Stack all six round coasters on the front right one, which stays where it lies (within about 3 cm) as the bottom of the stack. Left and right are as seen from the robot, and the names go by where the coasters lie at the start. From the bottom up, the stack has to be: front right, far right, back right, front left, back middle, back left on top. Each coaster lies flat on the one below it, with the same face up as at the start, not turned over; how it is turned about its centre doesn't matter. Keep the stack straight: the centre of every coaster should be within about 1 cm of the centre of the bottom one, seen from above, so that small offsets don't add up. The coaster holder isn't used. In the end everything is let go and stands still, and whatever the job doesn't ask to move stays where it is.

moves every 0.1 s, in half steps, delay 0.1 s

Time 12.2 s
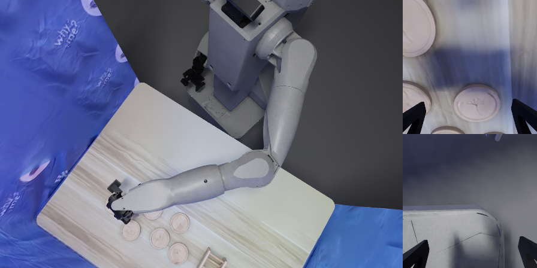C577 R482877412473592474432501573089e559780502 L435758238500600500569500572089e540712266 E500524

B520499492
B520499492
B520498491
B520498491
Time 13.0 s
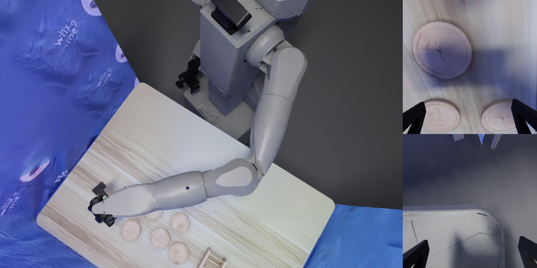C577 R474877407472592475435501576089e555780495 L422758235500600500572500570089e527712259 E500524

B520499491
B520499492
B520499492
B520498492
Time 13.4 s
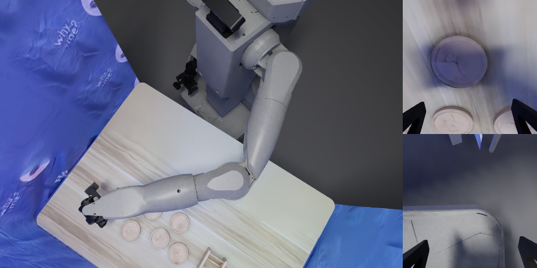C577 R471877405471592475436501577089e553780491 L415758235500600500573500568089e520712257 E500524

B520498491
B515499494
B510499496
B506499498
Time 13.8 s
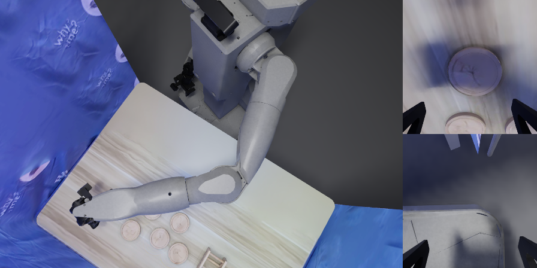C577 R467877403471592476437501578089e551780488 L409758234500600500574500567089e515712254 E500524

hold
hold
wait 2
L503512503
L505522507
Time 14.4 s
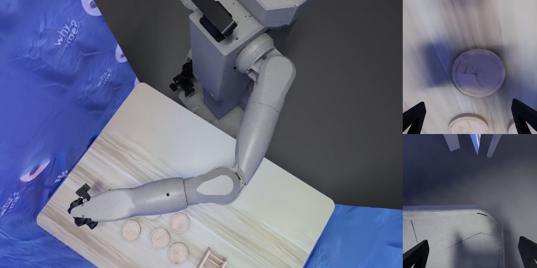C577 R467877403471592476438501578089e550780487 L408758233500600499574500567089e514712253 E500524

L505526509
L508528509e508496496
L507524508e508492496
L505512504
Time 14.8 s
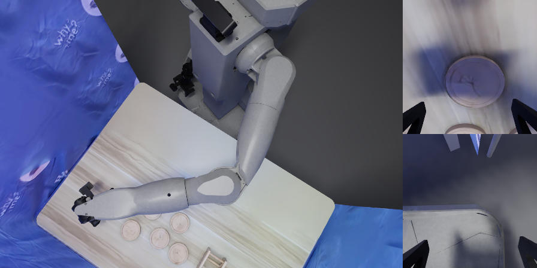C577 R467877403471592476438501578089e550780487 L409764235501600500575500567089e515713253 E500524

L499500502
L502508504
L503510505
L503506503
